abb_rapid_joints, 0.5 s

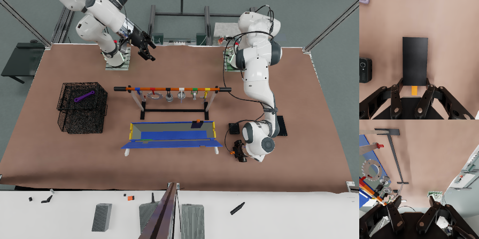R joints 63 -36 -10 -150 25 142 124, 255 -118 380, 1 59 -81, -100 -1 -1, 85. L joints -23 66 28 -62 -35 121 -92, 767 423 14, 2 -7 -100, 99 14 1, 66. Camera 868 27 1050, -31 0 -95, -1 100 0
T_ROB_R: MoveAbsJ [62.9,-35.7,-10.5,-150.5,25.1,142.4,124.3], vmax, fine, tool0;
T_ROB_R: g_MoveTo 84.8;
T_ROB_L: MoveAbsJ [-22.7,66.1,28.2,-61.6,-35.4,120.8,-91.6], vmax, fine, tool0;
T_ROB_L: g_MoveTo 66.4;

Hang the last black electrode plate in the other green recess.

T_ROB_L: MoveAbsJ [-23.4,61.9,29.0,-63.3,-34.7,117.9,-91.7], vmax, fine, tool0;
T_ROB_L: g_MoveTo 26.7;
